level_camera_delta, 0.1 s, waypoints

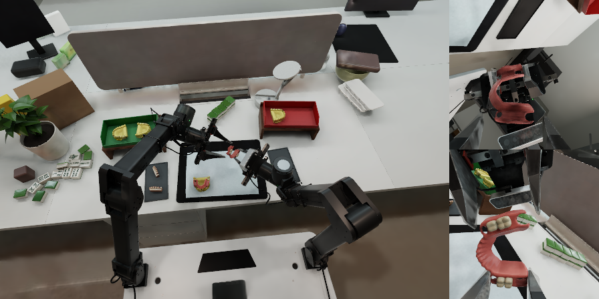R 40 739 445, -79 8 61, 53 -41 74, 33. L -10 691 440, 89 44 -14, 40 -62 68, 52. Camera 887, -1 84 54, 100 2 0

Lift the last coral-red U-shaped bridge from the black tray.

R501501500499501499495 L510507500500499502501
